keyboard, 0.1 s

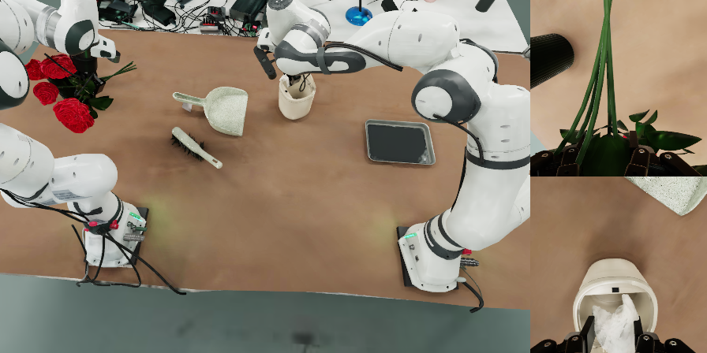R 101 827 825, 14 97 18, -45 -10 89, 43. L -605 805 728, -35 93 -14, 83 24 -50, 39. Camera 1030, 1 89 45, 100 -1 0

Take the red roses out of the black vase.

R> x39 L> d1 f2 x38
